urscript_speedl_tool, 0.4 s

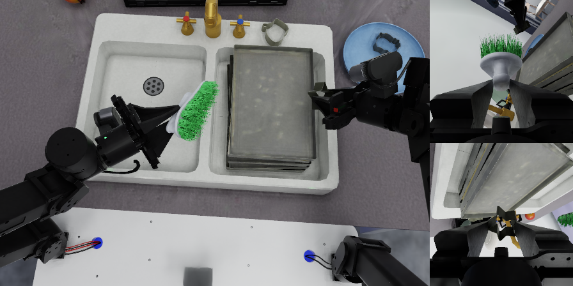R 209 619 294, -56 65 51, -81 -31 -49, 41. L -64 602 250, 87 -3 49, 25 89 -38, 23. Camera 816, 1 95 31, 100 -1 0

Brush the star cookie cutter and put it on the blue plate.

speedl(in_tool([-0.075, 0.217, 0.105, -0.84, -0.64, -0.52]), a=5) # right
rq_move(255) # right
speedl(in_tool([0.052, 0.001, 0.026, -0.02, -0.19, 0.01]), a=5) # left
rq_move(255) # left
